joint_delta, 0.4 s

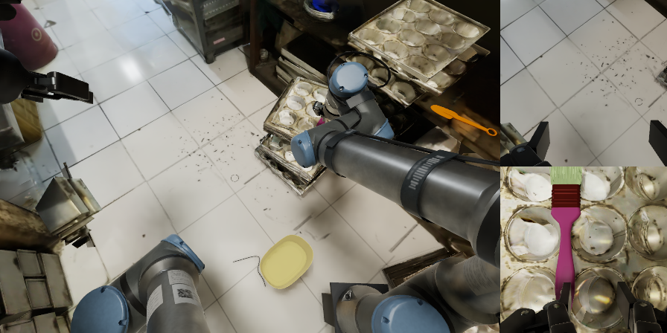R joints -63 -102 -119 -34 70 50, 582 -257 358, 35 -20 -91, -45 -89 2, 44. L joints -46 -52 -110 -84 71 40, 372 355 682, 49 2 -87, 0 -100 -2, 87. Camera 76 1 1007, 44 2 -90, 3 -100 -1

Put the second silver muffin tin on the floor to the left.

R495670325556461492501
